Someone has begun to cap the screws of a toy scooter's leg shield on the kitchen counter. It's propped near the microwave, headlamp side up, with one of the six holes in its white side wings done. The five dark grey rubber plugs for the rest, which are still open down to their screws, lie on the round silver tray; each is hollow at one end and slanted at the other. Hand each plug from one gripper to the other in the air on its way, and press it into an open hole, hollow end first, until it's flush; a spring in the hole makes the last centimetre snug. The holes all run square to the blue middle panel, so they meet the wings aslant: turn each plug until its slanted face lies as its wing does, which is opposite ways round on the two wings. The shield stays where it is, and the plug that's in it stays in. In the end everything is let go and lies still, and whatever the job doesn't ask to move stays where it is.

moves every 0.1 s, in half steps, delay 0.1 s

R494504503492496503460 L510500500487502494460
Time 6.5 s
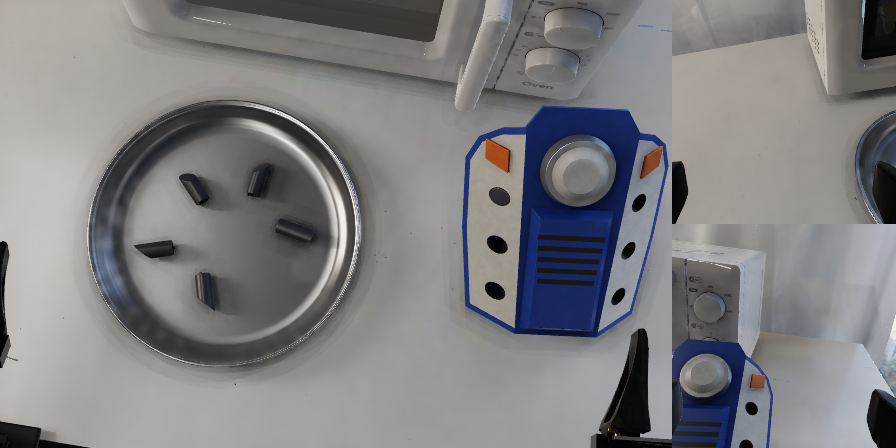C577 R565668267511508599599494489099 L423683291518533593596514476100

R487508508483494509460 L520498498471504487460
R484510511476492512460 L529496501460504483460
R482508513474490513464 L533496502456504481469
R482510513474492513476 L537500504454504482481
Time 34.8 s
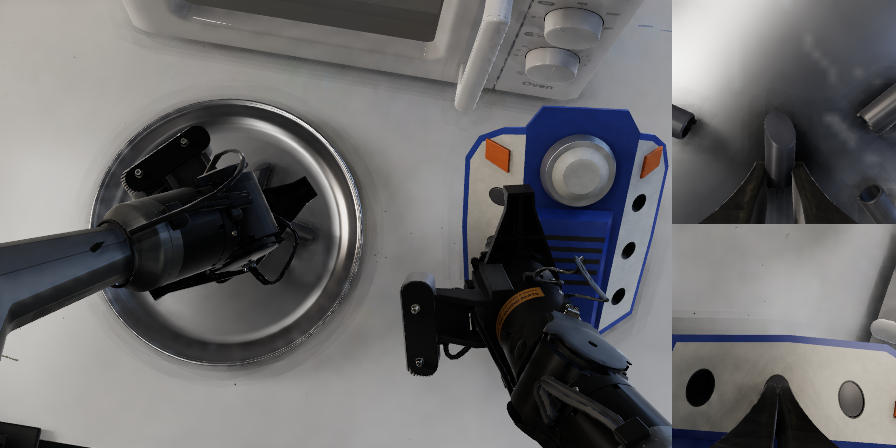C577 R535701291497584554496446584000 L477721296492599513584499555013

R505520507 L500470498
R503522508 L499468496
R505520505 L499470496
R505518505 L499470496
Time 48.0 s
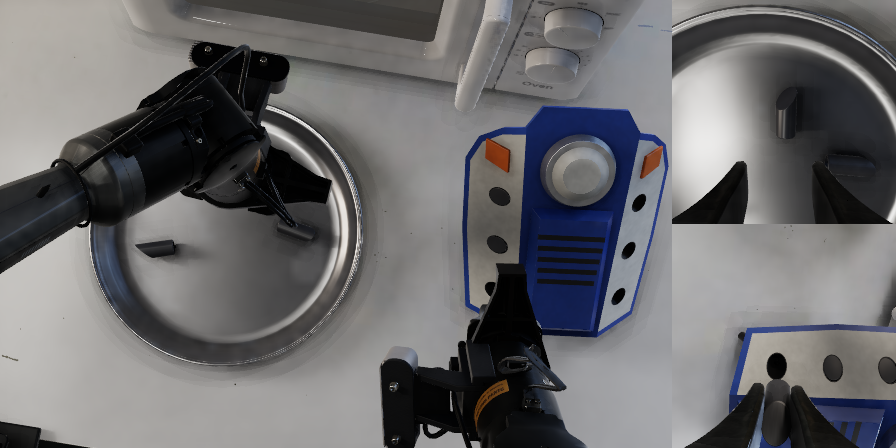C577 R532698276504583556501444583013 L480709307506599510597497475033

R504520511 L505520503
R504520511 L504520501
R504518511 L504518501
R503516508 L505514503
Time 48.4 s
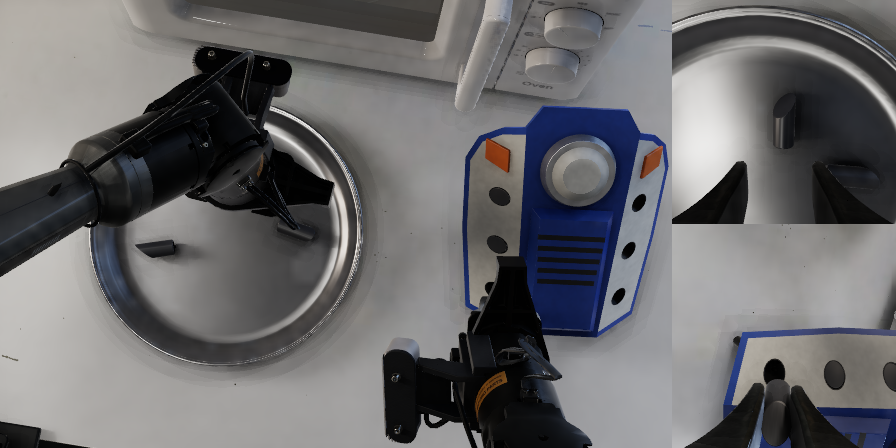C577 R533700277504583556501444583013 L480712307505599510597497475033

R503512504 L503508504
R502508502 L503504504
R504506499 L502502502
R504506499
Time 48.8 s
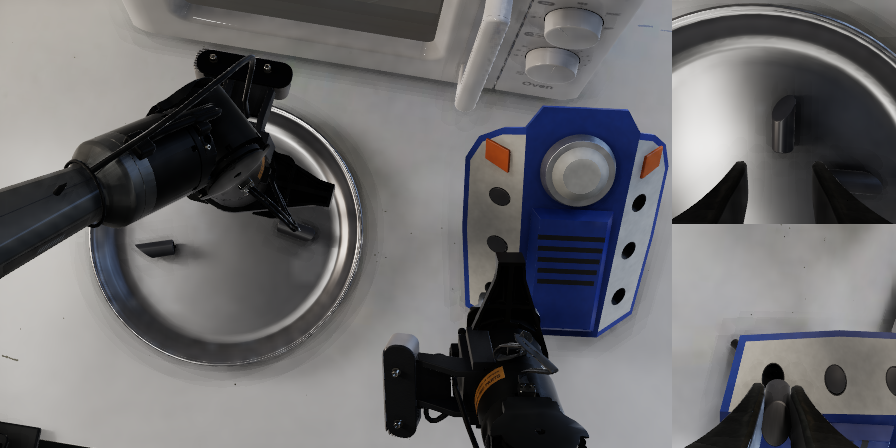C577 R533701278504583556501444583013 L480713307505599510597497475033

R504506499
R502504500
hold
hold
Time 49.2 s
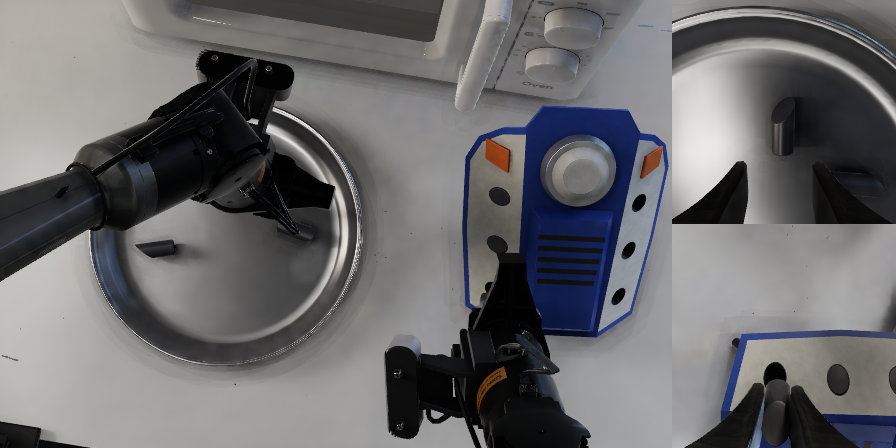C577 R533702278504583556500444583013 L480713307505599512596498474033

hold
hold
R502506502499500494500 L502506502
R505510503498500490500 L502510502
R505508503500500490500 L502510502
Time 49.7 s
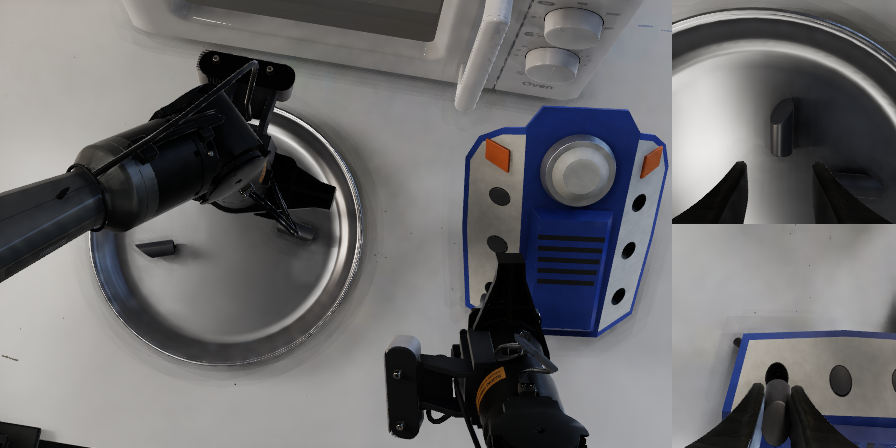C577 R534703278505583555499445583013 L481714307506599512596498473033

R501506506501500496500 L500512500
R500506510 L500514500
R500508510 L500514500
R502510510 L500516502
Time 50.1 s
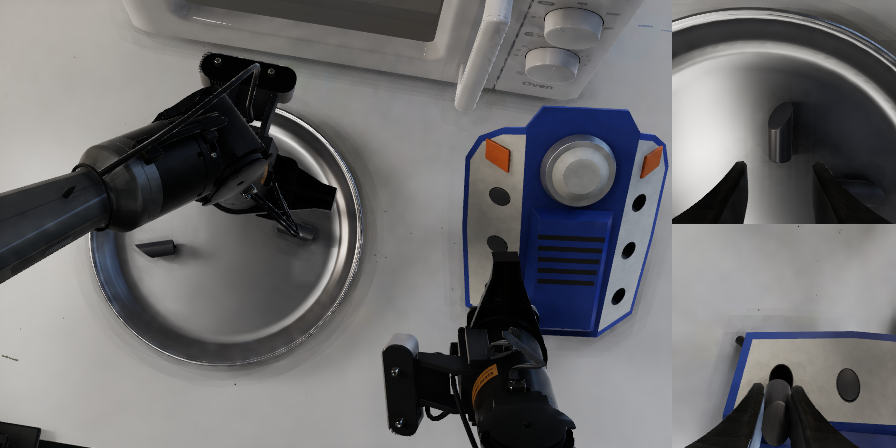C577 R534705279507583555497445583013 L481715307506599512596498473033

R501510508 L502518502
R503508506 L500514500
R503506504 L500514500
R505504505 L500516500
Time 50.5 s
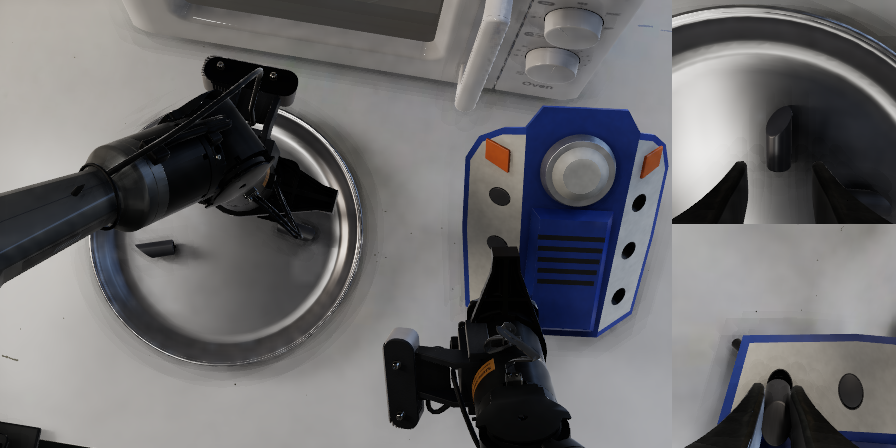C577 R534706280507583556497445583013 L481717307506599512596498473033

R505504503 L500514500
R503504504 L500514500
R501506504 L498516500
R501504504 L498512500
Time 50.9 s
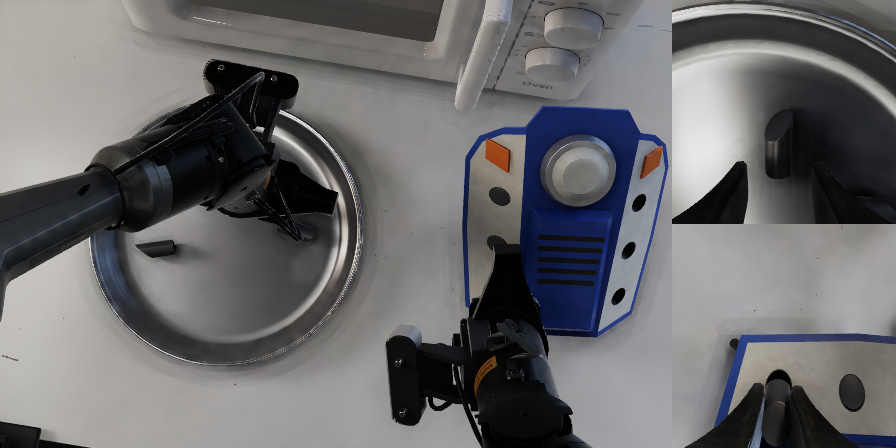C577 R535707281507583556497444583013 L481720308506599512596498473033

R499506506 L498516500
R497508507 L500516500
R497508507 L498514500
R499504504 L498508500
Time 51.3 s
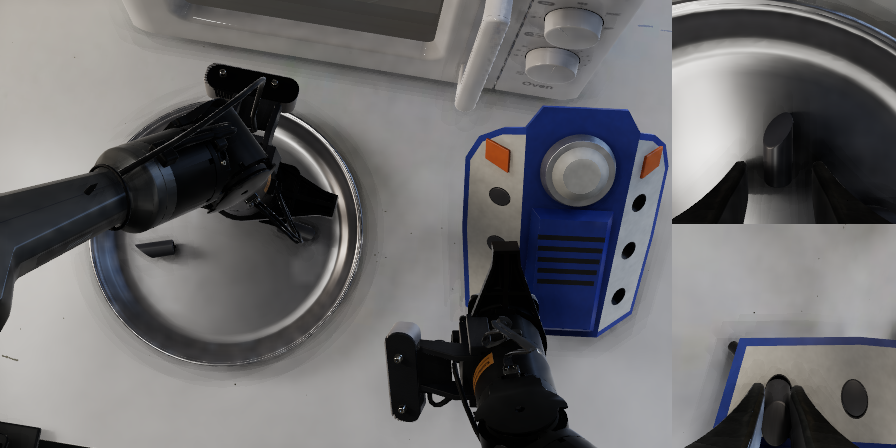C577 R535708282507583556497444583013 L481721307506599512596498473033

L498504500
hold
hold
R498500500498500502514 L498502500500500500475
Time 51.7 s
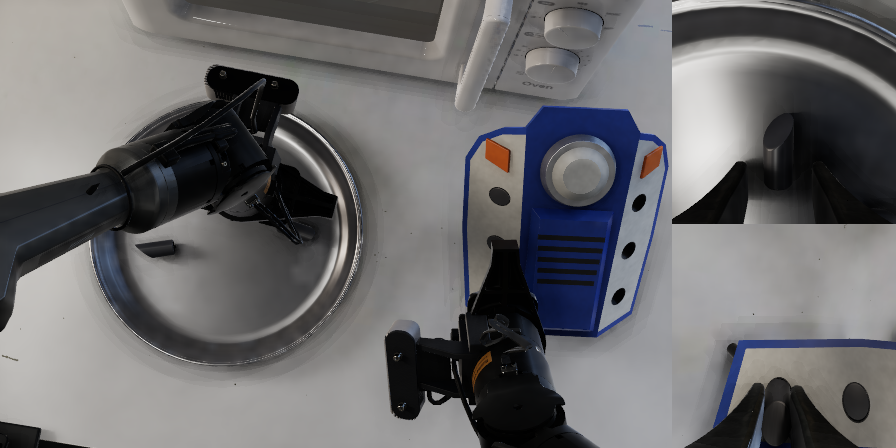C577 R535708282507583556497445583013 L481722307506599512596498473033

R498498500498500502511 L498502500500502500475
R499494496500500502506 L498502500500502500487
R503488493
R505482493
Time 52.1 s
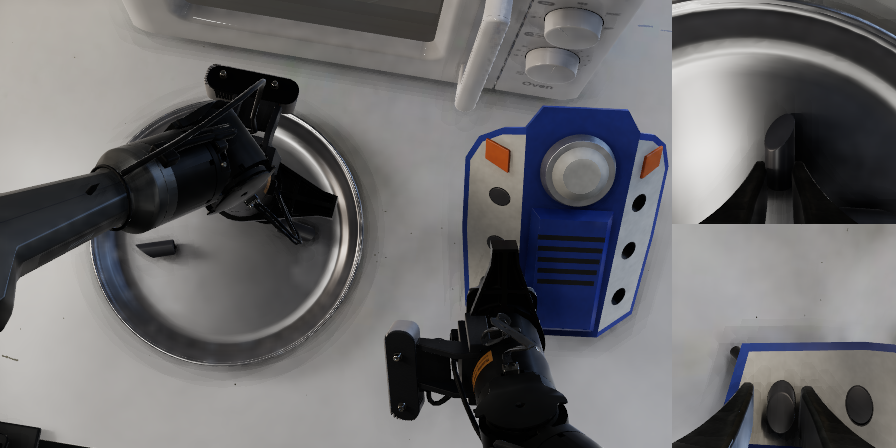C577 R534708282506583555497445584023 L481722308506599513596498473012

R506480491
R510482488 L498500500500500500506
R510486490
R509490492
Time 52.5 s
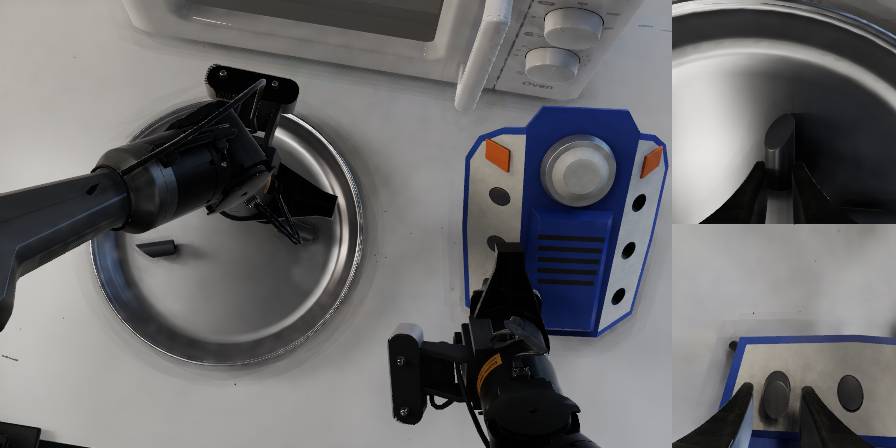C577 R535706281505583555498445583023 L481722308506599513596498473012

R507494495
R506494497
R506496497
R506496497
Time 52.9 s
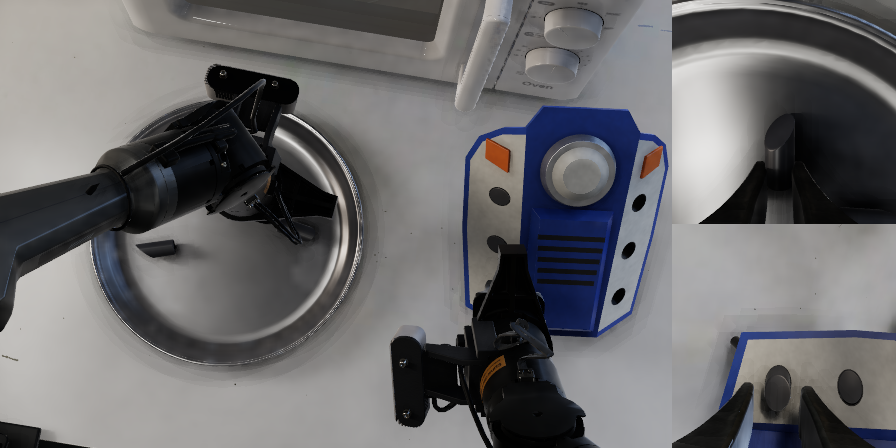C577 R535706280505583555498445583023 L481722308506599513596498473012

R504496497
hold
hold
hold
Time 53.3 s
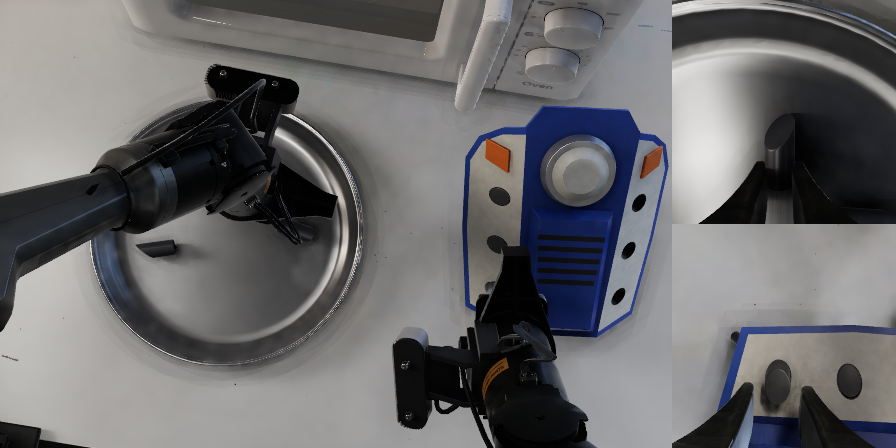C577 R536705280506583555498445583023 L481722308506599513596498473012

hold
R501506504498500500476 L500496498
R501510508498500500476 L500492498
R500514510498500502489 L498488500
